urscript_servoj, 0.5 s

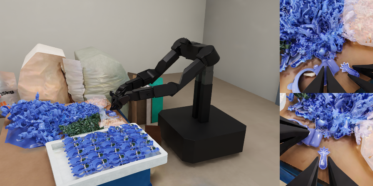R joints -49 1 35 -38 -26 8 37, 671 -43 44, 62 33 -72, 46 -89 -1, 17. L joints 52 4 -27 30 18 -9 -30, 697 11 61, 69 -34 -64, -44 -90 0, 4. Camera 1088 1679 811, -33 -88 -34, -94 35 0
servoj([-0.8580, 0.0223, 0.6157, -0.6593, -0.4613, 0.1374, 0.6536]) # right
rq_move(213) # right
servoj([0.9056, 0.0730, -0.4729, 0.5214, 0.3062, -0.1503, -0.5180]) # left
rq_move(245) # left

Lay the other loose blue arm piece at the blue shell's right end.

servoj([-0.8568, 0.0258, 0.6098, -0.6562, -0.4668, 0.1369, 0.6575]) # right
rq_move(183) # right
servoj([0.9047, 0.0724, -0.4713, 0.5288, 0.3069, -0.1491, -0.4839]) # left
